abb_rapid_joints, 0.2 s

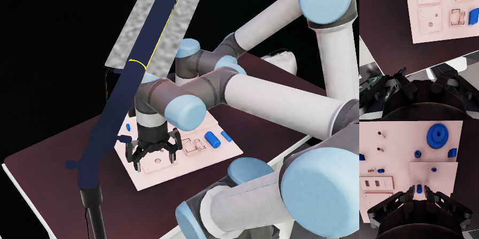R joints -158 -69 115 -136 -90 37, 436 74 55, 1 1 -100, -26 -97 -1, 29. L joints -182 -128 141 -103 -91 19, 225 373 181, 0 -1 -100, -36 -93 1, 85. Camera -401 825 925, 60 -52 -61, -66 -76 -1
T_ROB_R: MoveAbsJ [-157.8,-69.2,115.0,-136.2,-90.0,37.4], vmax, fine, tool0;
T_ROB_R: g_MoveTo 29.1;
T_ROB_L: MoveAbsJ [-182.3,-127.8,141.1,-102.9,-90.5,18.7], vmax, fine, tool0;
T_ROB_L: g_MoveTo 84.9;

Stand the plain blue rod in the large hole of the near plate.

T_ROB_R: MoveAbsJ [-157.7,-69.1,114.9,-136.0,-90.1,37.5], vmax, fine, tool0;
T_ROB_R: g_MoveTo 26.1;
